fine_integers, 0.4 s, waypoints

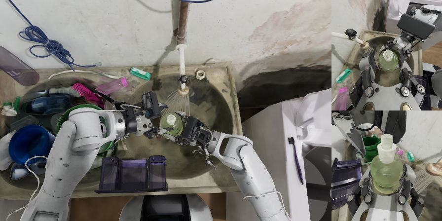R 400 -21 173, 45 88 -14, 89 -45 0, 79. L 398 -11 245, 20 -88 -42, -97 -22 0, 60. Camera 239 -2 854, 30 -1 -96, -3 -100 0
40016,-2111,17305,-16733,-10230,-14525,7901,39819,-1141,24540,17223,-13740,10981,5972

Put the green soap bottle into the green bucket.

40015,-2109,17310,-16722,-10237,-14527,3899,40200,-2740,23865,17197,-13725,10985,5973
